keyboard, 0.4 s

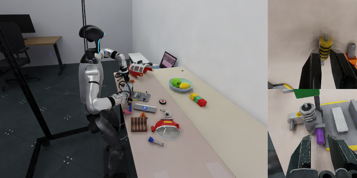R -35 545 799, 22 43 88, 93 17 -32, 21. L -54 571 1046, 23 97 -9, 53 -4 85, 13. Camera 587, 0 53 85, 100 0 0

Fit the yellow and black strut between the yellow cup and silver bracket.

L> d27 r25 s21 k6 q2 l6 x13
